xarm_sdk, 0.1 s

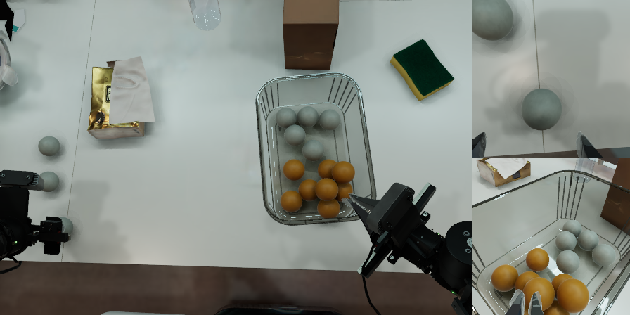R 268 -113 135, 60 71 -37, 77 -64 2, 6. L 222 417 82, 27 -3 -96, -7 -100 1, 57. Camera 150 9 845, 25 9 -96, 3 -100 -8
right.set_servo_cartesian([267.9, -113.3, 134.9, 176.4, -68.5, 53.8])
right.set_gripper_position(57)
left.set_servo_cartesian([221.7, 416.8, 81.5, 179.5, -15.6, -3.7])
left.set_gripper_position(570)

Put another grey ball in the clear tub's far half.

right.set_servo_cartesian([262.8, -118.9, 115.4, 180.3, -64.6, 49.3])
right.set_gripper_position(58)
left.set_servo_cartesian([223.3, 415.5, 61.6, 179.5, -15.6, -3.6])
left.set_gripper_position(578)
